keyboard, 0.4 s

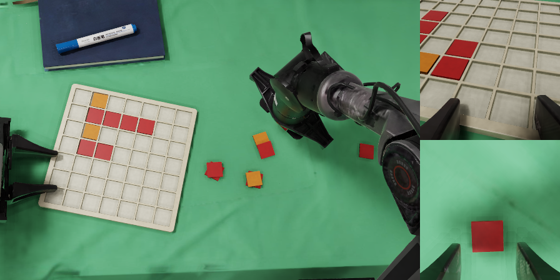R 228 830 321, 17 98 14, 69 -2 -72, 38. L -162 849 220, 94 35 7, 8 -2 -100, 50. Camera 865, 11 94 31, 99 -11 0

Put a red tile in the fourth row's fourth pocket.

-
